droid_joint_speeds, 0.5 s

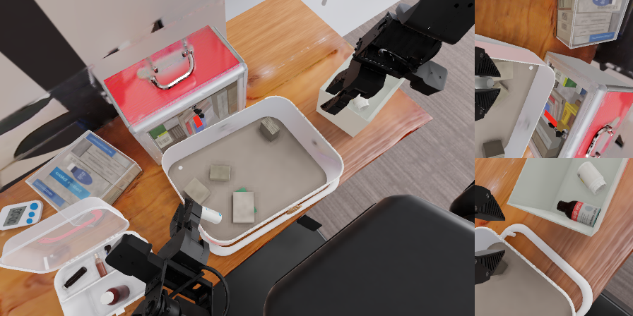R joints -163 -82 155 -125 56 -79 36, 328 -351 231, 26 0 -97, -55 82 -15, 40. L joints 91 113 42 -162 94 -36 69, 309 84 226, 63 -32 -71, 5 -89 45, 15. Camera 164 53 821, 27 -20 -94, -59 -81 0

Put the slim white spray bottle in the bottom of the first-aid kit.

[-0.02, 0.01, 0.02, 0.00, 0.00, 0.01, -0.01, 0.61, -0.25, -1.10, -0.16, -0.11, -0.36, 1.09, -0.36, 0.92]
